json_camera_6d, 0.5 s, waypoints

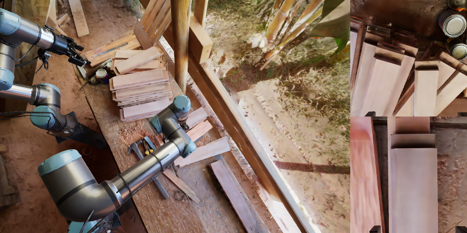R 28 39 1024, 0 31 95, -51 -82 26, 81. L -422 -285 829, 40 5 91, -50 -82 27, 88. Camera 1100, 0 -31 -95
{"right": {"position": [0.028, 0.039, 1.024], "rotation": [-0.859, 0.487, -0.157, -0.512, -0.817, 0.265], "gripper": 0.081}, "left": {"position": [-0.422, -0.285, 0.829], "rotation": [-0.765, 0.565, 0.308, -0.502, -0.823, 0.266], "gripper": 0.088}}

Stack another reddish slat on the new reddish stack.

{"right": {"position": [0.065, 0.036, 1.080], "rotation": [-0.854, 0.494, -0.160, -0.520, -0.813, 0.263], "gripper": 0.081}, "left": {"position": [-0.422, -0.285, 0.829], "rotation": [-0.765, 0.566, 0.308, -0.502, -0.823, 0.266], "gripper": 0.088}}
